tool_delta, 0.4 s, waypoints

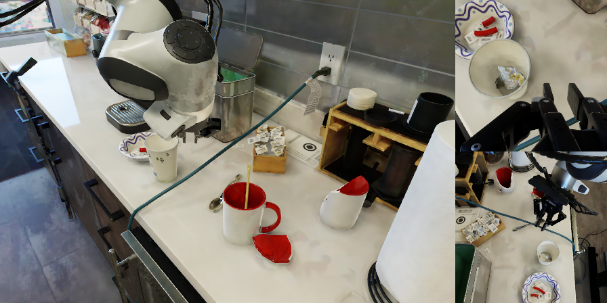R -84 380 634, -10 80 60, 100 8 6, 24. Camera 533, 1 55 83, 100 -1 0

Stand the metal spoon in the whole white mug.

R464589489486466527499
